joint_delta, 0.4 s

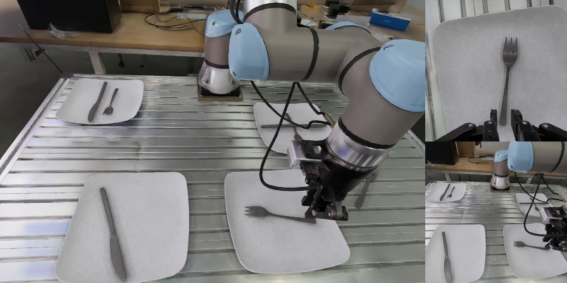R joints 90 -73 113 -132 -90 278, 525 138 70, 0 0 -100, -99 11 0, 22. Camera 748 -104 483, -70 10 -71, 6 100 7

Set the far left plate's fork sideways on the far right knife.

R522514492494500578499
